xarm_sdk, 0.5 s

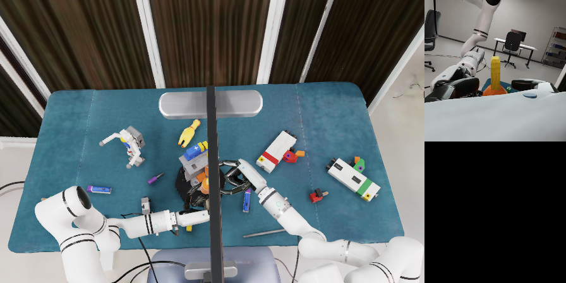R 344 -27 322, -16 99 6, 96 14 23, 41, tips -11 94 125, -26 127 150, -24 69 86, -40 74 74, -55 78 62. L 357 0 243, 94 -34 -5, -34 -92 -18, 35, tips -12 93 122, 3 126 151, 10 72 83, 28 75 80, 45 79 71. Camera -43 0 1238, 49 -2 -87, -6 -100 -1
right.set_servo_cartesian([343.7, -26.8, 321.8, 75.8, -76.2, -157.2])
right.set_gripper_position(329)
right.move_thumb(-10.7, 94.4, 125.3)
right.move_index(-25.8, 126.7, 149.5)
right.move_middle(-23.8, 68.8, 85.9)
right.move_ring(-39.5, 74.4, 73.5)
right.move_little(-55.4, 77.6, 62.1)
left.set_servo_cartesian([357.0, 0.5, 242.6, -106.8, -79.1, -93.3])
left.set_gripper_position(284)
left.move_thumb(-12.2, 93.4, 122.4)
left.move_index(2.8, 126.0, 150.9)
left.move_middle(10.2, 72.4, 83.3)
left.move_ring(28.4, 75.3, 79.8)
left.move_little(45.0, 79.3, 70.7)

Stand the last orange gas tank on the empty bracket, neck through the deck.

right.set_servo_cartesian([341.5, -12.1, 324.0, 74.2, -76.1, -155.7])
right.set_gripper_position(303)
right.move_thumb(-10.7, 94.3, 125.3)
right.move_index(-25.8, 126.8, 149.5)
left.set_servo_cartesian([357.0, 0.2, 242.9, -106.3, -79.1, -93.9])
left.set_gripper_position(0)
left.move_thumb(-12.1, 92.8, 123.3)
left.move_index(2.8, 125.7, 150.9)
